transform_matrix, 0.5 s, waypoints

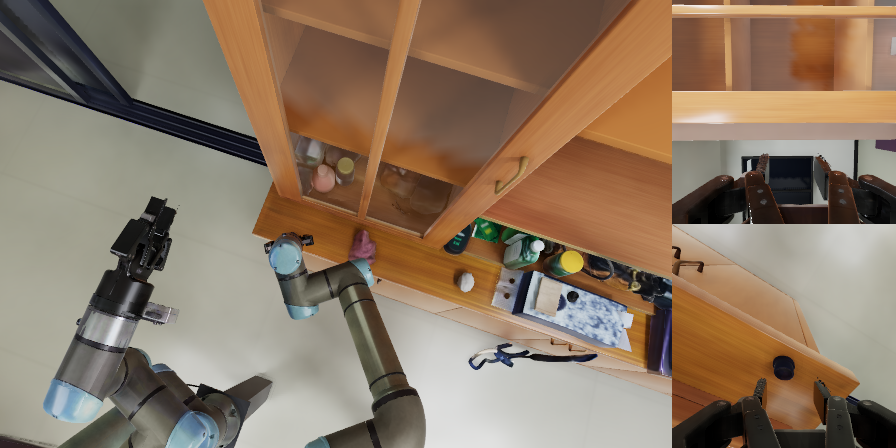R 558 270 73, 29 18 -94, -51 86 0, 47. L 434 379 682, 100 0 0, 0 0 -100, 45. Camera 338 52 1363, 24 8 -97, 33 -94 0
right matrix: -0.810 -0.508 0.295 0.558 -0.476 0.862 0.177 0.270 -0.344 0.003 -0.939 0.073; gripper: 0.047
left matrix: -0.002 -0.003 1.000 0.434 -1.000 0.003 -0.002 0.379 -0.003 -1.000 -0.003 0.682; gripper: 0.045

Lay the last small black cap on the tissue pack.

right matrix: -0.810 -0.506 0.296 0.572 -0.474 0.863 0.176 0.275 -0.344 0.002 -0.939 0.041
left matrix: -0.002 0.006 1.000 0.434 -1.000 -0.005 -0.002 0.379 0.005 -1.000 0.006 0.682
